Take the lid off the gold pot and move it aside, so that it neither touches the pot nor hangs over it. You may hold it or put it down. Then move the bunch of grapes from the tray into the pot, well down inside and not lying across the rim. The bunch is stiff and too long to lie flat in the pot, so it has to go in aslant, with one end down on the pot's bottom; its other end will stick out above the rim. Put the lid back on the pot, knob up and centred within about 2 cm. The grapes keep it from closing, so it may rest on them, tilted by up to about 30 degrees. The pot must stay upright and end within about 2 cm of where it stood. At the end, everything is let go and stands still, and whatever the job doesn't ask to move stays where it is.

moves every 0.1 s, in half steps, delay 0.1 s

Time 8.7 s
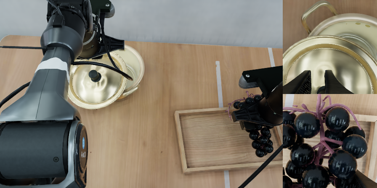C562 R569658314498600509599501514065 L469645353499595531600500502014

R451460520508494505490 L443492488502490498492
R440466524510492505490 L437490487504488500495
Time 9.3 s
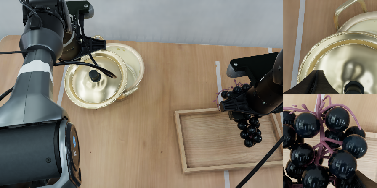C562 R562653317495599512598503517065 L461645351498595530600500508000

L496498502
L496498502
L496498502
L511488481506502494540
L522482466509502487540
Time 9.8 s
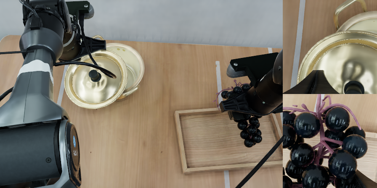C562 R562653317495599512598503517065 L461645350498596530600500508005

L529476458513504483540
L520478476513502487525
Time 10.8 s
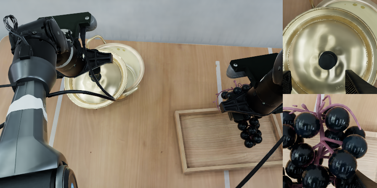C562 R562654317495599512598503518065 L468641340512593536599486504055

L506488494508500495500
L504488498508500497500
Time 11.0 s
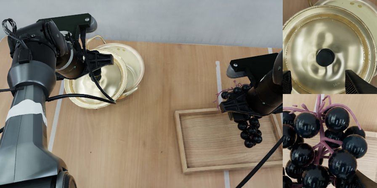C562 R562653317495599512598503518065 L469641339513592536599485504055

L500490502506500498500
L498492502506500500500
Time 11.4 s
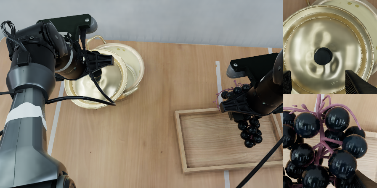C562 R562653317495599512598503518065 L469640338514592537599484503055

L498492504506498500500
L498492504
L498492504
L498492504
L498492504
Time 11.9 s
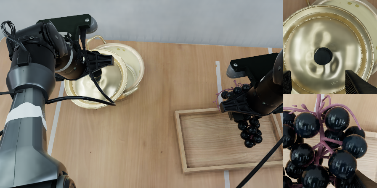C562 R562653317495599512598503518065 L469640338514592537599484503055

L498494502
hold
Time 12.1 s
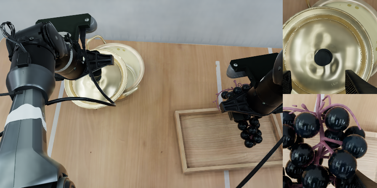C562 R562653317495599512598503518065 L469640338514591539599484503055

hold
hold
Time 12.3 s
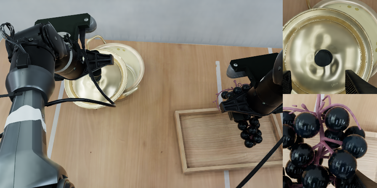C562 R562653317495599512598503518065 L469640339514591539599484504055

hold
L503520512
L506542524
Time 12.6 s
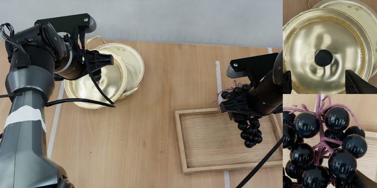C562 R562653317495599512598503518065 L469640339514591540599484504055

L508556529502500502500
L510560527
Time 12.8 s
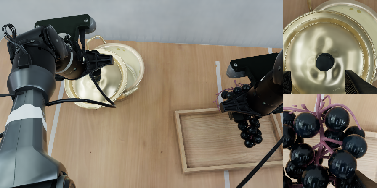C562 R562653317495599512598503518065 L469642340513590541599484504055

L512552521
L509534515
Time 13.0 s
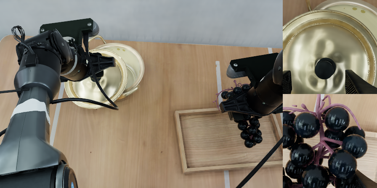C562 R562653317495599512598503518065 L469647342512590541599484505055

L509530511
L509528509
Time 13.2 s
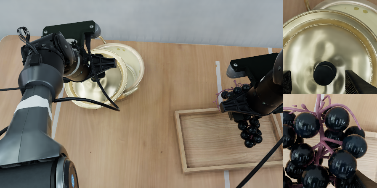C562 R562653317495599512598503518065 L470649344512590541599484505055

L509528507
L509528507
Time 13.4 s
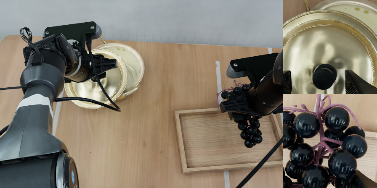C562 R562653317495599512598503518065 L470651344512590542599484505055

L508526505
L508526505
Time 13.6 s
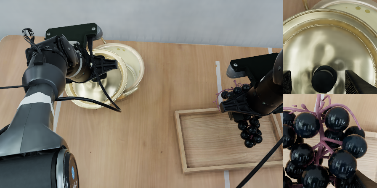C562 R562653317495599512598503518065 L470653345512590542599484505055

L508526505
L506522506
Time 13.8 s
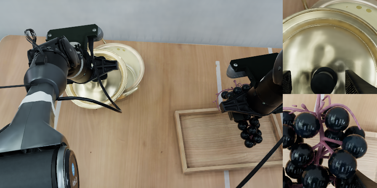C562 R562653317495599512598503518065 L470654345512590542599484505055

L506516504
L506510502
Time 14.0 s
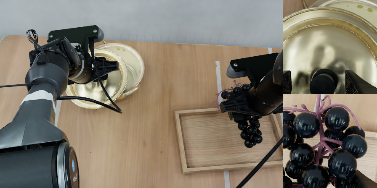C562 R562653317495599512598503518065 L470655346512590542599484505055

L506508500
L506508500
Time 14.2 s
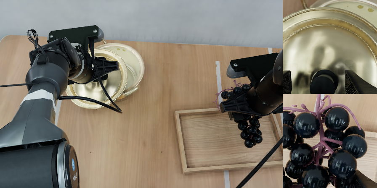C562 R562653317495599512598503518065 L470655346512590542599484505055

L506508500
L506508500
L506508500
L504504500
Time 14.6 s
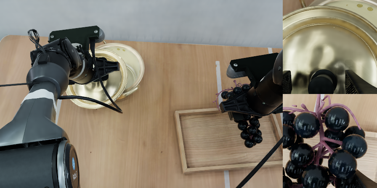C562 R562653317495599512598503518065 L471656346513590541599484504055

hold
hold
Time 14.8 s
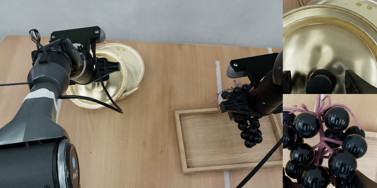C562 R562653317495599512598503518065 L471656346513590541599484504055

hold
L500500500500500502493
L500502500500500502493
L500502500500500502486
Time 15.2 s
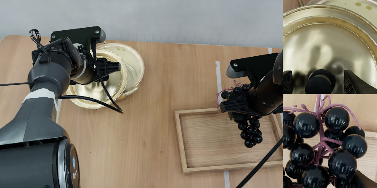C562 R562653317495599512598503518065 L472656346513590541599484504051

L498502498500500502486
L496500498500500502486
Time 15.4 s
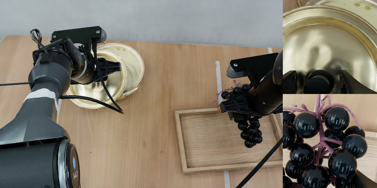C562 R562653317495599512598503518065 L472656346513590541599484503041

L496500498500500500486
L496500500500500500486
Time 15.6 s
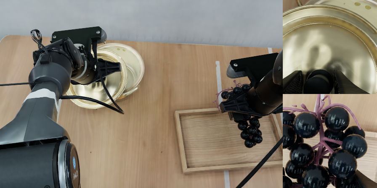C562 R562653317495599512598503518065 L472656346513590541599484503031

L496500500500500502486
L498500498500500502486
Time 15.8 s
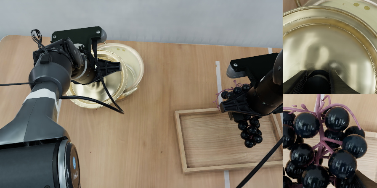C562 R562653317495599512598503518065 L472656346513590541599484503022

L496500498498500502487
L496500498498500502493
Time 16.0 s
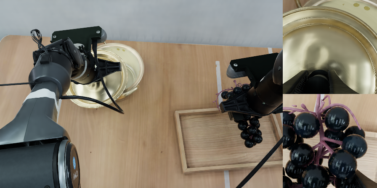C562 R562653317495599512598503518065 L472656346513590541599484503022

L496500498498500502493
L496474498500500500493
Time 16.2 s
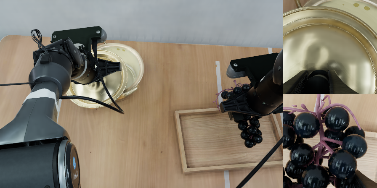C562 R562653317495599512598503518065 L472656346513590541599484503022

L494446498
R475490514504496502490 L474434498498496502490
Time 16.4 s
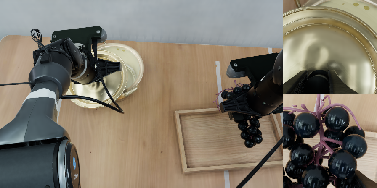C562 R562653317495599512598503518065 L472655346513591540599484503022

R450480526508492503490 L452430500498492506490
R429470537513490507490 L436436499497488508490
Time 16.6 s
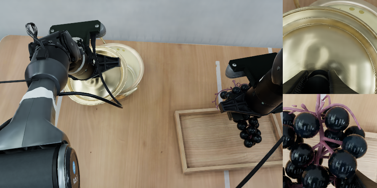C562 R560653317495599512598502520065 L471651346513591540599484503021

R446474532512496505490 L450456498498490506490
R442472534513496507490 L440472496496488506490
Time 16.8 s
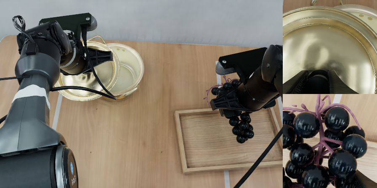C562 R555651320494599515597503524065 L466647346510591539599486506021

R437470539513494507490 L426482497497486508490
R425464546515492509490 L410484499495484508490
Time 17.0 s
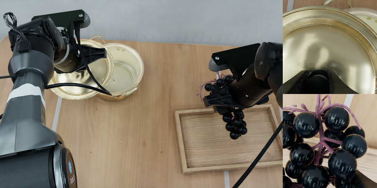C562 R551650322493598517597503526065 L462645346508592539599487509021

R443474536513496507490 L432490499496488506490
R440480534511496507490 L432494497494488506490
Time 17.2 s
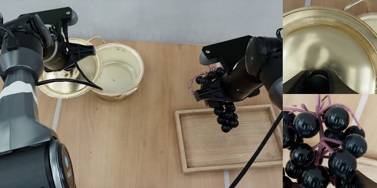C562 R545647325490597521596503529065 L456644346505592538598489514021

R435480539511494507490 L423494496495488508490
R425476546513494509490 L412492496493486511490
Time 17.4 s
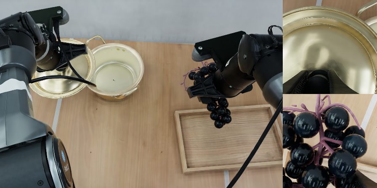C562 R541645327489597523595503531065 L451644346503593537598490517021

R441480536511496509490 L430492497495490508490
R439484537511496509490 L430492497495490508490
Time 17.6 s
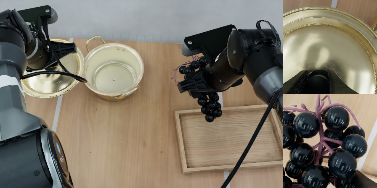C562 R536643330487596526594504534065 L444644346499594535597493521021

R433484539511494509490 L423492496495488508490
R421482548515492509490 L410490497495486510490
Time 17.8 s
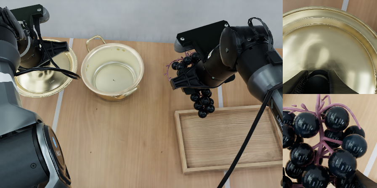C562 R532642332485595528593504535065 L440644346497594534597494524021

R439486537511494507490 L431490495495488508490
R437488537511494507490 L460492495496494504490
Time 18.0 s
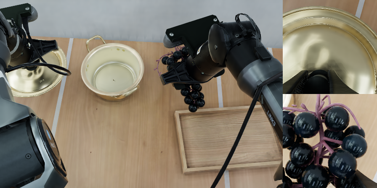C562 R526641335483594531592504539065 L433644346494594533596497527021

R431490541513494509490 L482494495
R419488548515492511490 L492494495
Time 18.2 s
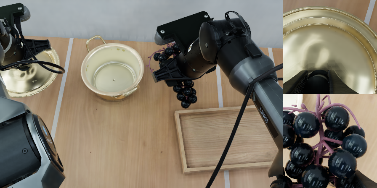C562 R522640337481593532591504541065 L430644346492595532596498529021

R437490537511494509490 L494492496
R435494537511494509490 L494492496
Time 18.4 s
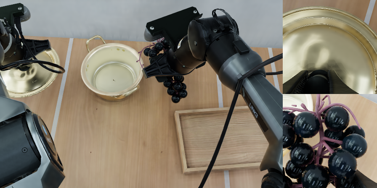C562 R516640340478591535590505544065 L430644346492595531596498529021

R429494541513494509490 L494492496
R417496548515492509490 L494492496
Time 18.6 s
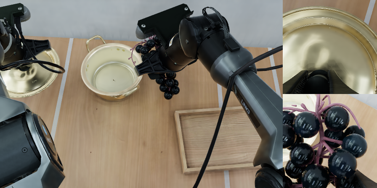C562 R511640343476590537589505546065 L430644346492595531596498529021

R437496537513494507490 L494492496
R437496537513494509490 L494492496
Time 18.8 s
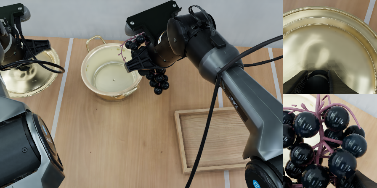C562 R505640346474588539587505548065 L430644346493595531596498529021

R431494541513494509490 L494492498
R423494548515492509490 L494492498
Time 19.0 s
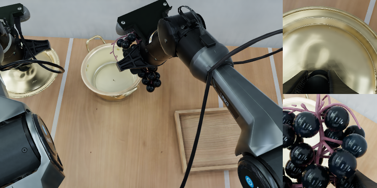C562 R501640348472587541586504551065 L430644345493595531596498529021

R437494537513494509490 L496494500
R444496532511494507490 L496496498
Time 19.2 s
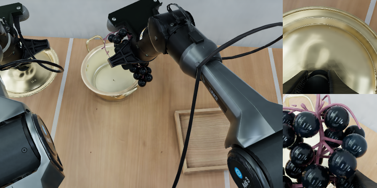C562 R495640351469585543585504553065 L430643345492595531596498529021

R452494530509496507490
R454494529509496507490
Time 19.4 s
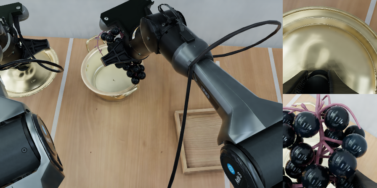C562 R492640353468584544584504555065 L430643345492595531596498529021

R458494525509496507490
R461494521509498507490
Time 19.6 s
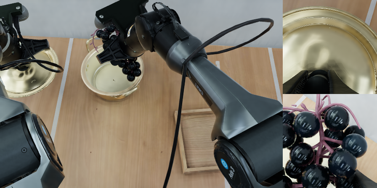C562 R489640355466583545583503556065 L430643345492595531596498529021

R467494518506498506490
R471494516506498506490
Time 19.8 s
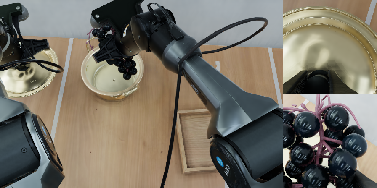C562 R486640356465582546582503557065 L430643345492595531596498529021

R475492516506498506490
R475492516506498506490
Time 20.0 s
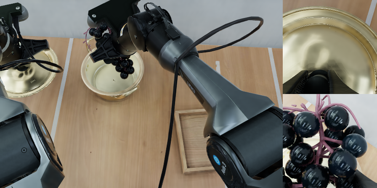C562 R485641357464581546582503557065 L430643345492595531596498529021

R475492518504498506490
R479492514504500506490
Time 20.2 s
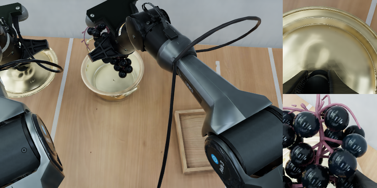C562 R484640357464581547582503558065 L430643345492595531596498529021

R485494511
R488494507
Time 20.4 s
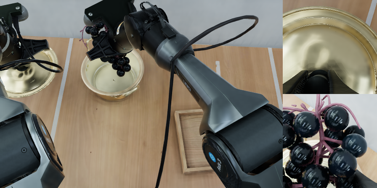C562 R483640358463580547581503558065 L430643345492595531596498529021

R490496507
R490496507
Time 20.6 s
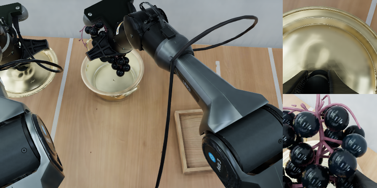C562 R482640358463580547581503558065 L430643345492595531596498529021

R490496507
R490496507
R490496507
R492496507
R492496507
R490496507
R490496507
R492496507
R492496507
R491526509500500502490
R489554509
R488556507
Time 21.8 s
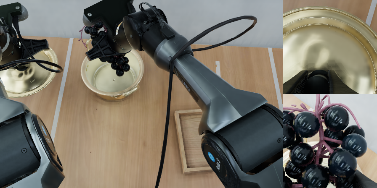C562 R482642358463580548581503558065 L430643345492595531596498529021

R490566503
R490562503498500500490
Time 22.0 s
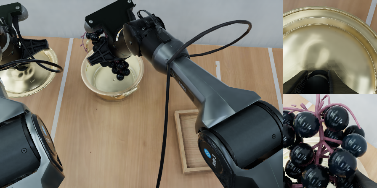C562 R482647358463580547581503558065 L430643345492595531596498529021

R490558503
R492540503
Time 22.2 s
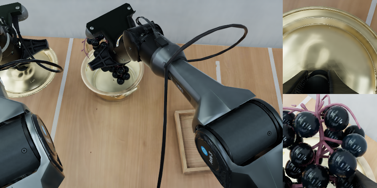C562 R482652358464581546581503558065 L430643345492595531596498529021

R494532502
R494528502500502502490
